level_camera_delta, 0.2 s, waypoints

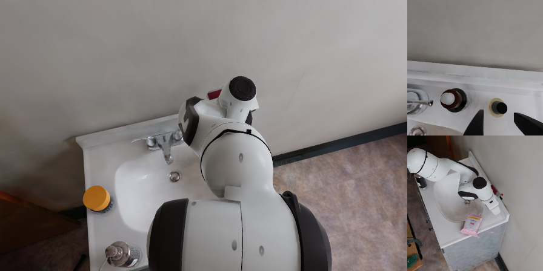R 46 821 490, -12 95 29, 94 1 34, 44. Camera 894, -1 89 46, 100 2 0

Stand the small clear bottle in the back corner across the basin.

R500521514503501500500
